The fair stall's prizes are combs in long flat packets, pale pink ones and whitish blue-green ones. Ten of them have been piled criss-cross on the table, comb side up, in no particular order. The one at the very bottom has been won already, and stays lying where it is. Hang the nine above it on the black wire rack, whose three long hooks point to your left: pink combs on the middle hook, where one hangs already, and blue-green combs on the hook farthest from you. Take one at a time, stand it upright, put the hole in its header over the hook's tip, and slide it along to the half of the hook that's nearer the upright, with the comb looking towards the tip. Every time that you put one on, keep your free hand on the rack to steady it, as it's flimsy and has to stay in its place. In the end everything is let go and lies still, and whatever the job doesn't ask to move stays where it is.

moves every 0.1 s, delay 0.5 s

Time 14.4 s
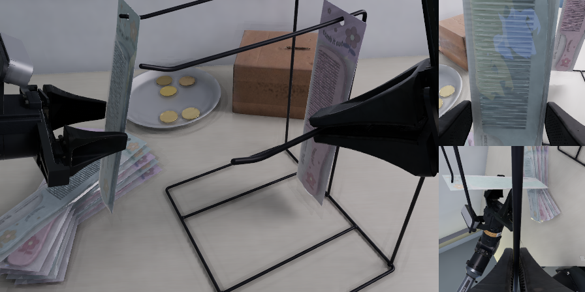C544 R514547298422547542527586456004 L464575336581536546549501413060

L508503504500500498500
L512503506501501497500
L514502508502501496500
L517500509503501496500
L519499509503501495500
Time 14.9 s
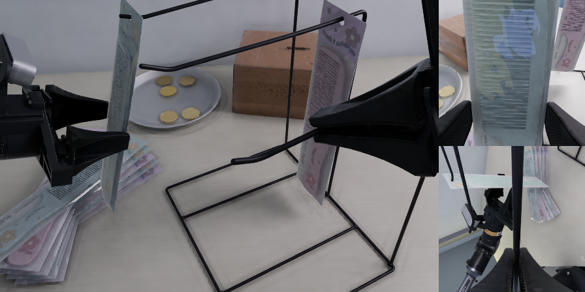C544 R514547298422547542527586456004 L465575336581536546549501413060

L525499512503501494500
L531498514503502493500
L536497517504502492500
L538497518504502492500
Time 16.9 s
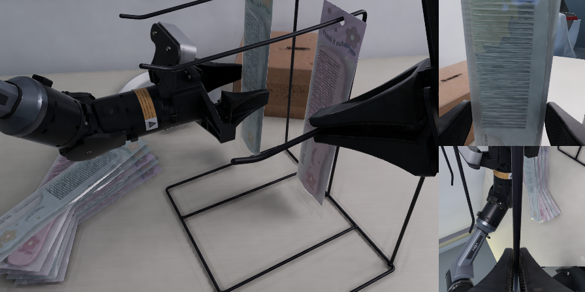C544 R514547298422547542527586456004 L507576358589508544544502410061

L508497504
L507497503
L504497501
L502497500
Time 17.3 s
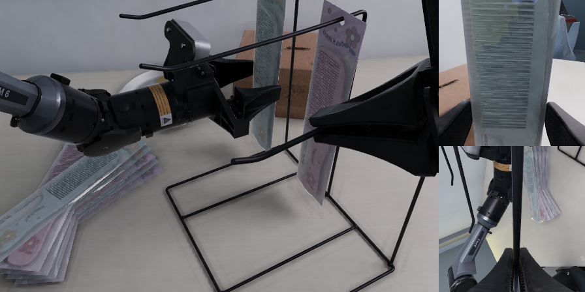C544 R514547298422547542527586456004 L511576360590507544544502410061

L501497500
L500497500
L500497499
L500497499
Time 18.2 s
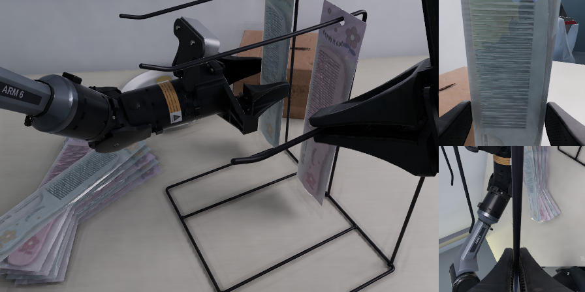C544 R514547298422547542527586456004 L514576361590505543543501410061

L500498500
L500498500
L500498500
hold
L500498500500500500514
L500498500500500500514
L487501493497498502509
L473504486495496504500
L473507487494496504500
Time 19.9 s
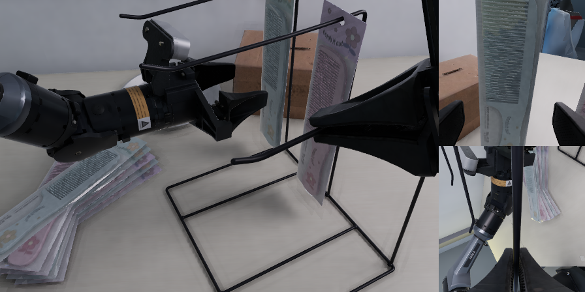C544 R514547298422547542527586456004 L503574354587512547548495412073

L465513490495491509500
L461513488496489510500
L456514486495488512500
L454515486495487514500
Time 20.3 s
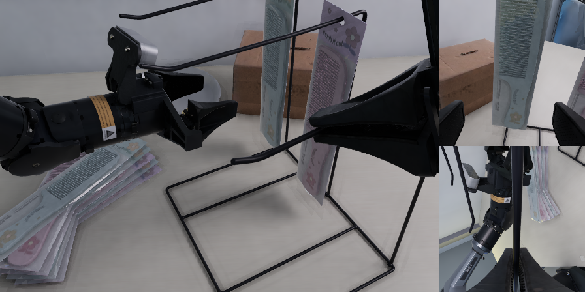C544 R514547298422547542527586456004 L493575350582520553555493417073

L453516486495486516500
L460515488495488514500
L459516488494488516500
L457516488493487518500
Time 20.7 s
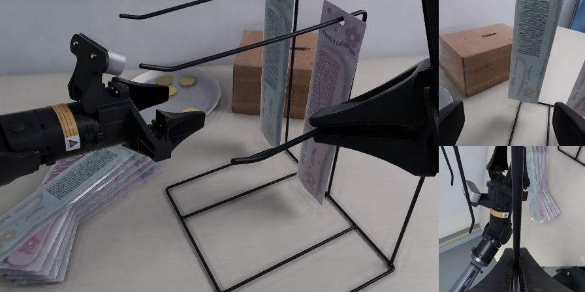C544 R514547298422547542527586456004 L482577346575529560564495423073

L455518488492486521500
L456519489490486521500
L461520490487488521500
L467519490484490520500
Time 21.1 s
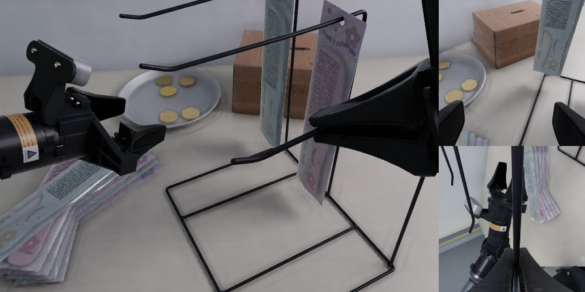C544 R514547298422547542527586456004 L469578343561540568573502432073

L473517492481492519500
L477514495480493517500
L481514496478495514500
L485516495476496511500
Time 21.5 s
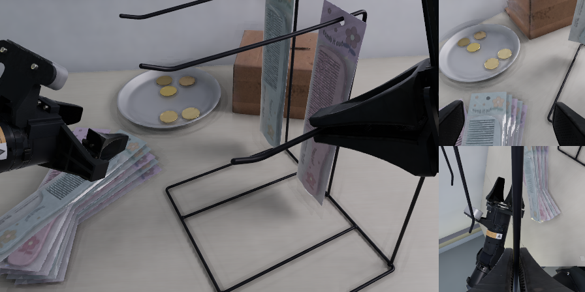C544 R514547298422547542527586456004 L454581340538557573582515445073

L488519495473497509500
L489521494473498507500
L492518494480499505500
L494517494480500503500
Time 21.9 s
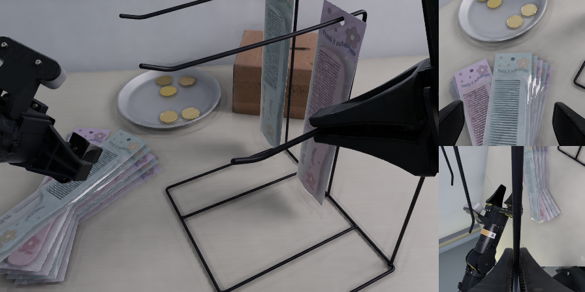C544 R514547298422547542527586456004 L447584340521573565584521449073

L494517495479500502500
L495516495482501501500
L496515494483501500500
L497515493484502500500
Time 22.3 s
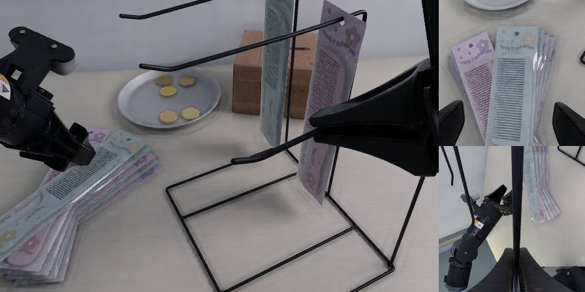C544 R514547298422547542527586456004 L445586340513588546584515448073

L497513494487501500500
L497511494491501500500
L497509495494501501500
L497508496496501501500
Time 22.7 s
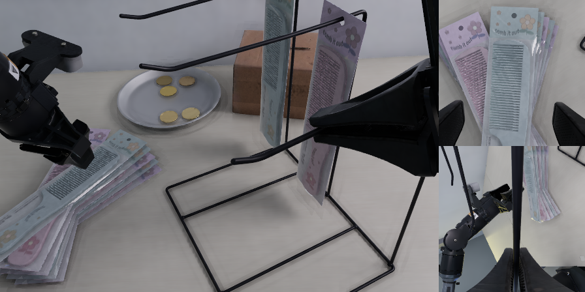C544 R514547298422547542527586456004 L444589340511595530584507447073

L498508496496501501500
L497508496497501501500
L498507496497501501500
L499504497
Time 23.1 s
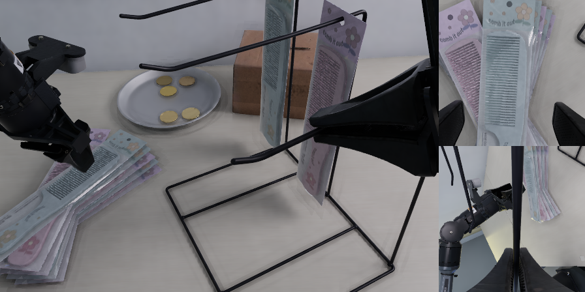C544 R514547298422547542527586456004 L444590340512597521584501446073

L499503497
L499502498
hold
hold
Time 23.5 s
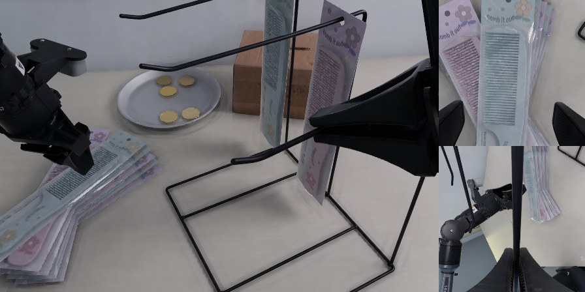C544 R514547298422547542527586456004 L444591339512597519584501446073

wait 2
L497508497495500503500
L495514495490501506500
L492519494487501508500
L491518495487501509500
L492514497489500508500
L494511499492500507500
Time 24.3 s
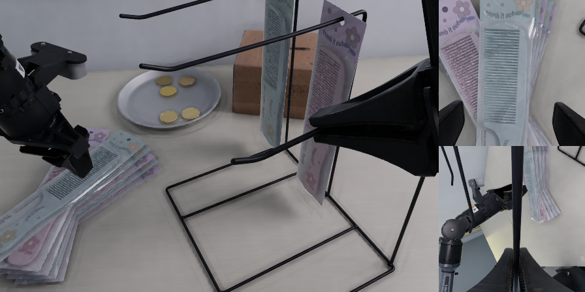C544 R514547298422547542527586456004 L443593338511598517584500445073

L496508500495501505500
L498507500497501504500
L499506501497501503500
L500504502498501503500
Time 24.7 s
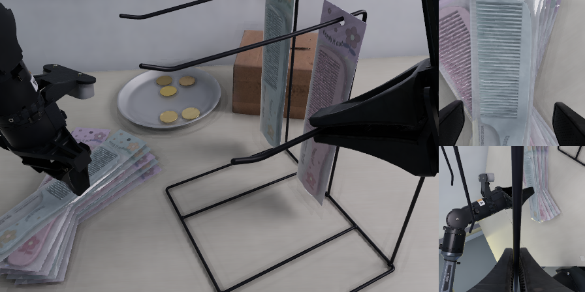C544 R514547298422546542527586456004 L441599336504600503583498445073

L500504503
L500505503
L501504503
L502503503
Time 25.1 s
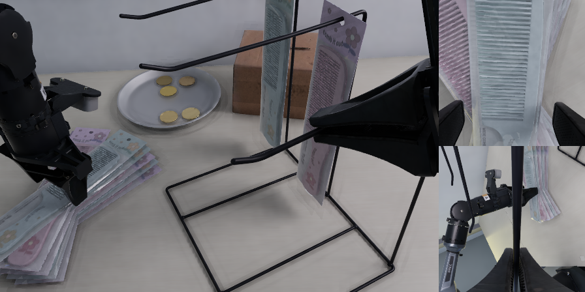C544 R514547298422546542527586456004 L439603335500600495583498445073

L501502502
L501502502501500501495
L501502502501500501495
L501502502501500501490
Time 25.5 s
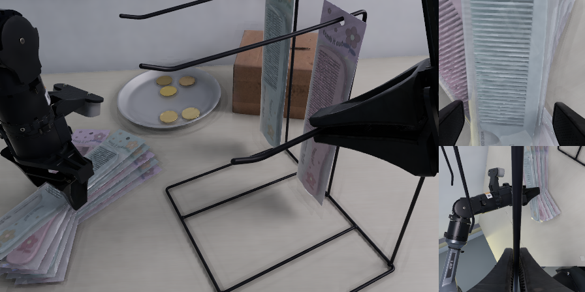C544 R514547298422546542527586456004 L439605335498600493583497445073

L502501502501501501490
L502501501501501501490
L502501500500501500490
L502501500500500500490
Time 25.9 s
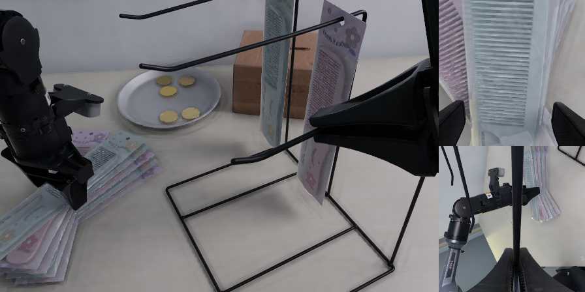C544 R514547298422546542527586456004 L438605335498600493583498445071

L501501500500500500495
L501501500500500500495
L498489499505500500495
L496479498509500500505
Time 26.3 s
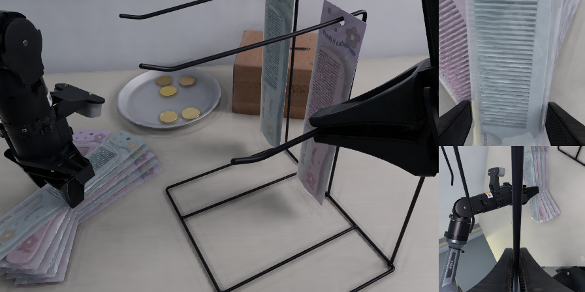C544 R514547298422546542527586456004 L438605335497600494583500444061

L494468497516501500500
L492459498522502501500
L492457499526504502500
L493460500528505502500
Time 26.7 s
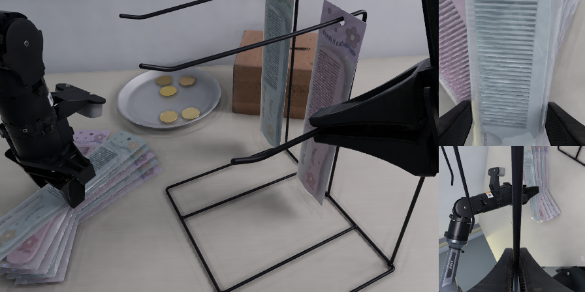C544 R514547298422546542527586456004 L439605335496600494583500444060

L495464500528505501500
L496467500528506499500
L498469500528507497500
L500470500528507496500
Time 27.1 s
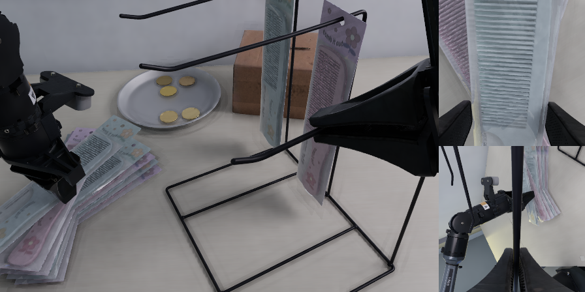C544 R514547298422546542527586456004 L438598333497600509582508443060

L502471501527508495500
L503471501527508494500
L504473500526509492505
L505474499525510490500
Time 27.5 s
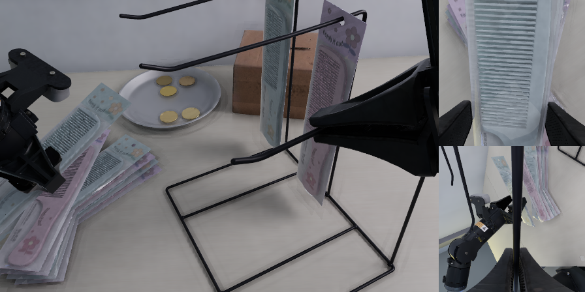C544 R514547298422546542527586456004 L437589332498593536578525443061

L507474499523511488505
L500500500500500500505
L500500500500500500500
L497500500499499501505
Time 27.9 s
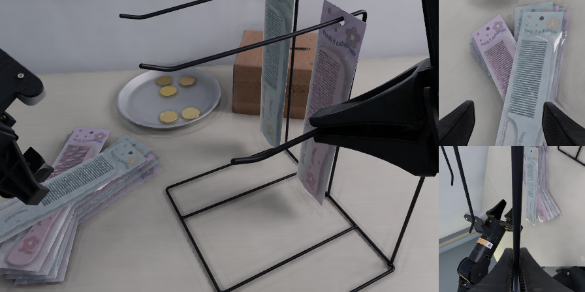C544 R514547298422546542527586456004 L438582331508578562574537444054

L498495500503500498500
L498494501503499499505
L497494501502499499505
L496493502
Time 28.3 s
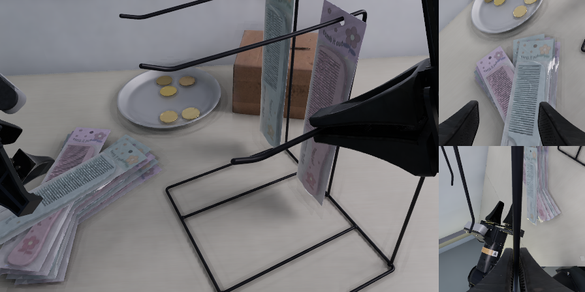C544 R514547298422546542527586456004 L439580330517570570573539443048

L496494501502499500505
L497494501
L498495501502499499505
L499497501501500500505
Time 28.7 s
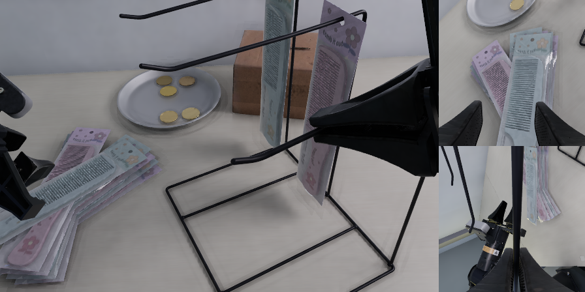C544 R514547298422546542527586456004 L440581330517571569573538443042

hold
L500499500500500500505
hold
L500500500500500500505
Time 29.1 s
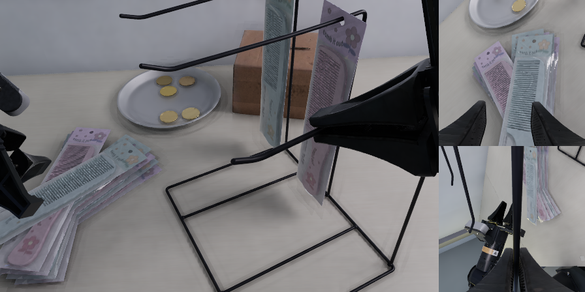C544 R514547298422546542527586456004 L439580330517570569573538443036

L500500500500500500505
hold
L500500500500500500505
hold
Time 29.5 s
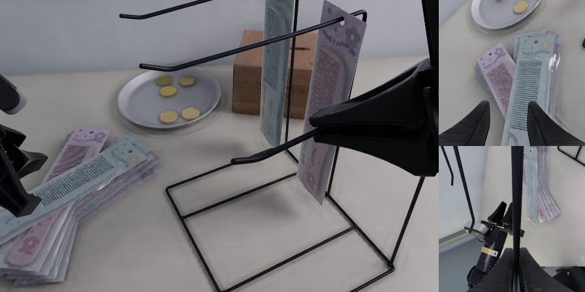C544 R514547298422546542527586456004 L439579330517569570573539444029

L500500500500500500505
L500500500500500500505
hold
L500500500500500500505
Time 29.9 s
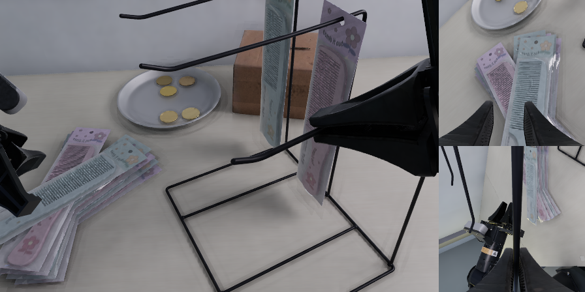C544 R514547298422546542527586456004 L439579330517569570573539444024

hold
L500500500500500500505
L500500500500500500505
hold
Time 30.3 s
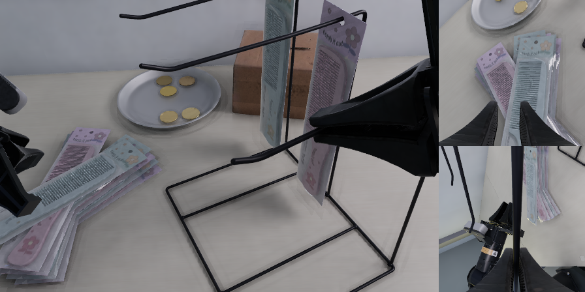C544 R514547298422546542527586456004 L439579330517569570573539444017

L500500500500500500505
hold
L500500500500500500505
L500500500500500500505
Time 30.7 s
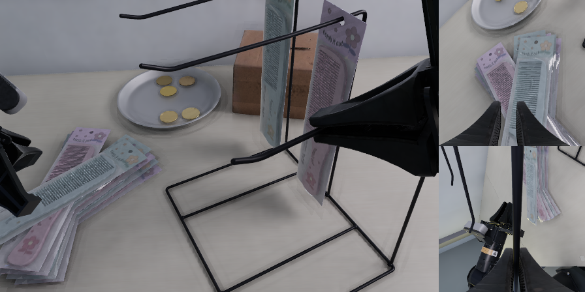C544 R514547298422546542527586456004 L439579330517569570573539444011

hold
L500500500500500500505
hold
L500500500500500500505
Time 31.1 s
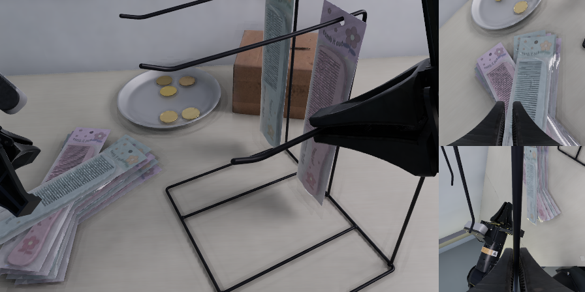C544 R514547298422546542527586456004 L439579330517569570573539444005

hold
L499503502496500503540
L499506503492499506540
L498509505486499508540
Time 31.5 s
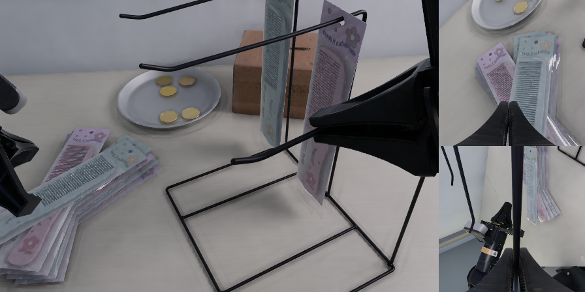C544 R514547298422546542527586456004 L439579330517569570573539444000

L498513506481498508540
L499515505478500507529
L499517505476500505512
L499517504476501502500
L499517503477501499500
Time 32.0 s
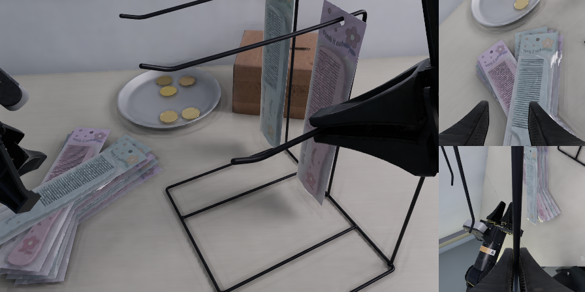C544 R514547298422546542527586456004 L438579331513574566572539443045

L500513501483501499500
L500512500485501498500
L500511501487501497500
L500512501486501496500
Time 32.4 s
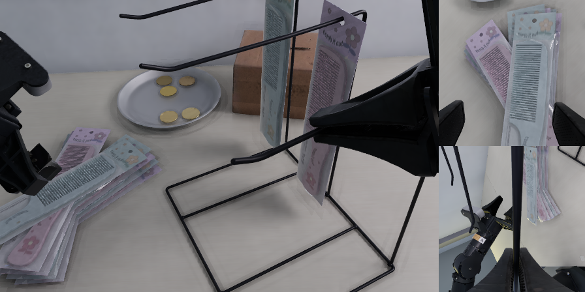C544 R514547298422546542527586456004 L438583334508586550570531436073

L500510500489501497500
L501510500489501497500
L501510500489502496500
L501508500492502497500
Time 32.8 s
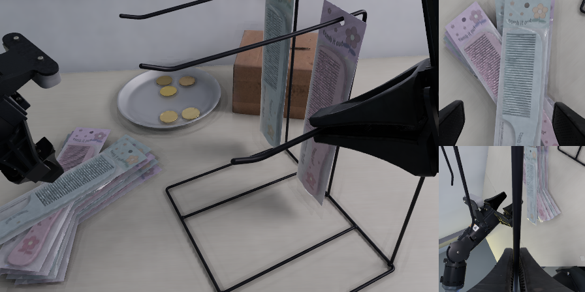C544 R514547298422546542527586456004 L438586335510594534571517432073

L501506498495501498500
L501504498497501500500
L501503498
L501504498
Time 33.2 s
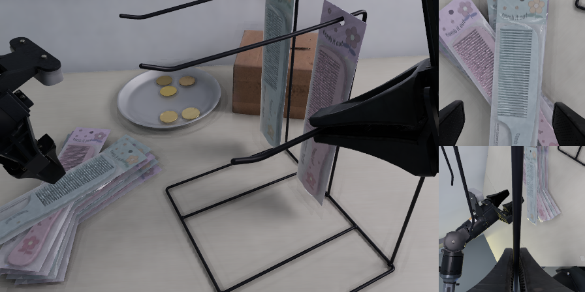C544 R514547298422546542527586456004 L438589336514596523571507430073

L500503499
L500503499
hold
hold
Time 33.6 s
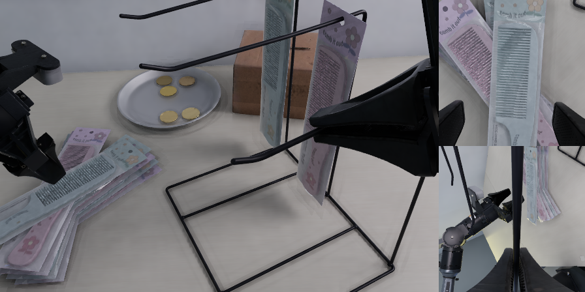C544 R514547298422546542527586456004 L437590336516597519571502430073

hold
hold
hold
L499506498496500504500
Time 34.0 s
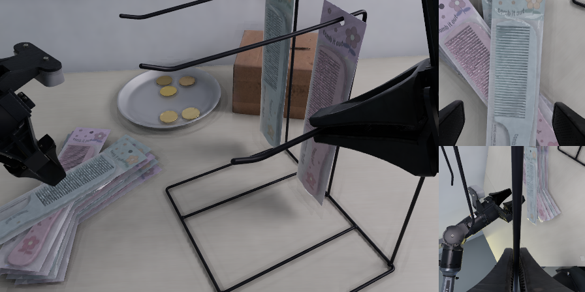C544 R514547298422546542527586456004 L437590336516597518571501429073

L498512496492500507500
L497519495488500511500
L496521493488500512500
L496518494490500510500
L497514495493500508500
L498511497495500506500
L499510498496500505500
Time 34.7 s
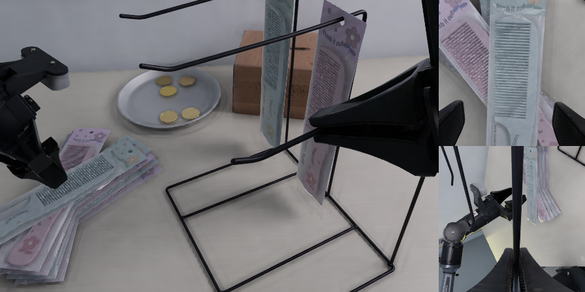C544 R514547298422546542527586456004 L437593336512598513570501429073

L499509498496499504500
L499507498497499503500
L499507498
L500508499
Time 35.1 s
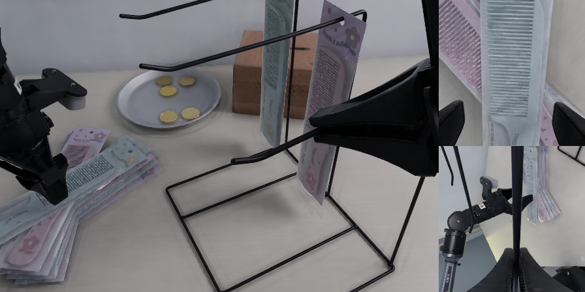C544 R514547298422546542527586456004 L436599334501600502569500428073

L500506499
L500505499
L500503499
L500503499501500501495
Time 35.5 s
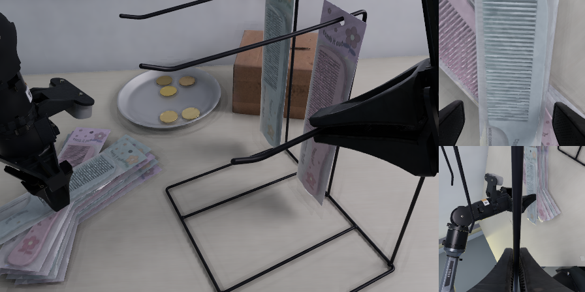C544 R514547298422546542527586456004 L436602334498600498570500428073

L500503499501500501495
L500503499500500501490
L500502498500500500490
L500501499500500500490
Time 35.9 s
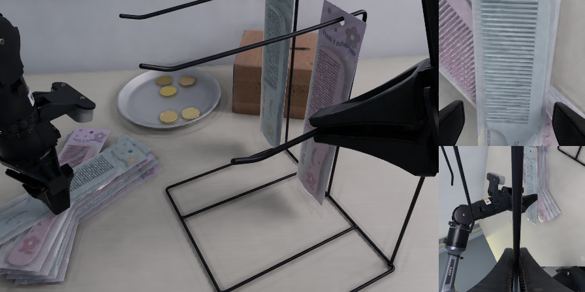C544 R514547298422546542527586456004 L436603333497600497570499428073

L500501499500500500490
L500500499500500500490
L500500499500500500490
L500500499500500500490
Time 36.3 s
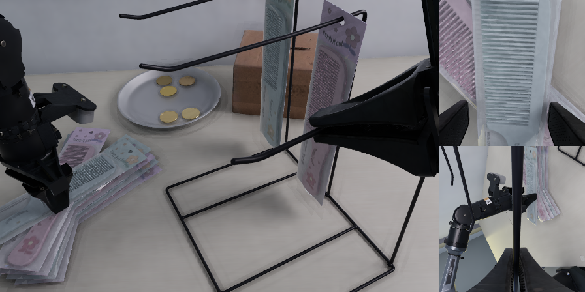C544 R514547298422546542527586456004 L436603333497600497570500428063

L500500500500500500490
L499500500500500500490
L499500500500500500490
L500500500500500500490
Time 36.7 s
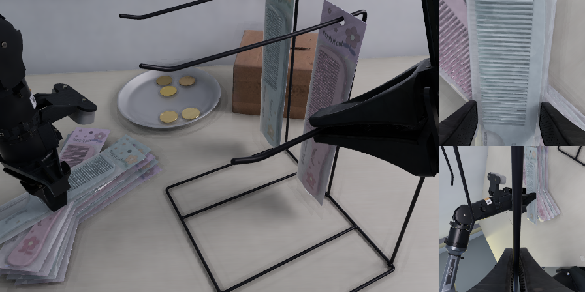C544 R514547298422546542527586456004 L436603333497600497570500428048

L500500500500500500490
L500500500500500500490
L500500500500500500490
L500500500500500500490
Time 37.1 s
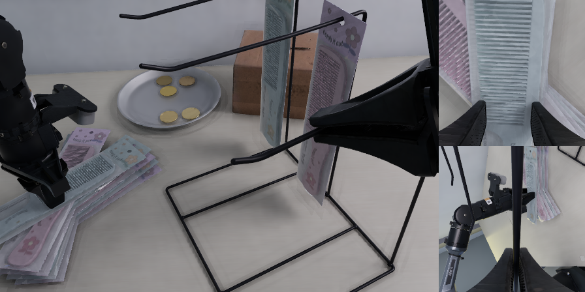C544 R514547298422546542527586456004 L436604333497600497570500428035

L500500500500500500491
L500500500500500500493
L500500500500500500495
L500500500500500500495
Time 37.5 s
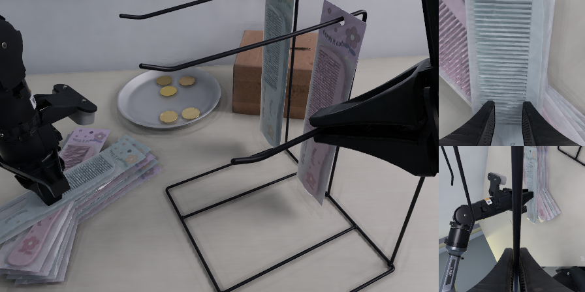C544 R514547298422546542527586456004 L436603333497600497570500428020

hold
hold
hold
L500499500500500500507
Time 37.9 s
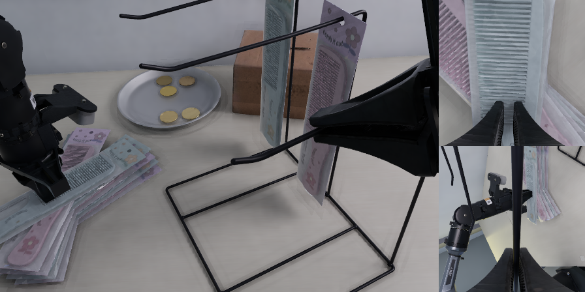C544 R514547298422546542527586456004 L436603333497600497570500428004

L500498500500500500507
L500498500500500500540
L500498500500500500540
L500499500500500500540
L500499500500500500537
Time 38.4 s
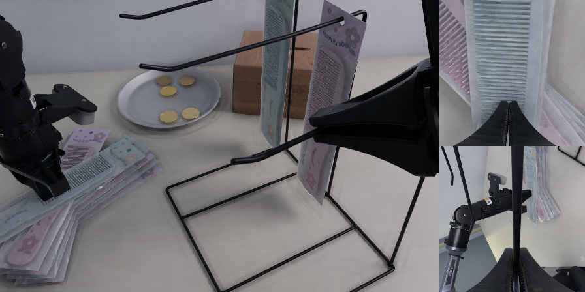C544 R514547298422546542527586456004 L436603333497600497570500428000

L500499499500500500525
L500499500500500500510
hold
hold
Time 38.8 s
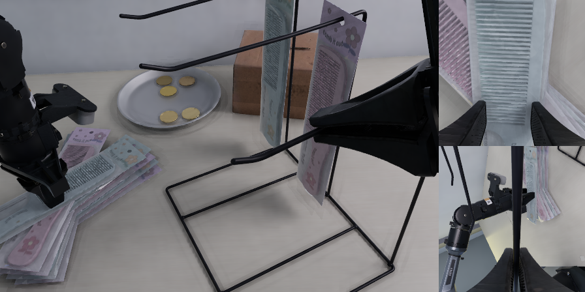C544 R514547298422546542527586456004 L436603333497600498569501428043

hold
hold
L500501501499500500500
L499504501
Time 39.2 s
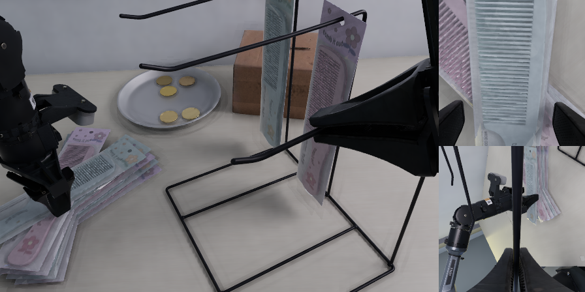C544 R514547298422546542527586456004 L436604333497600497569500428074

L499505502498500500500
L499506502
L499505502
L499504501498500500500
L499503501498500500495
L500503501498500500495
L500503501499500500490
L499503500499500500490
L499503500499500499490
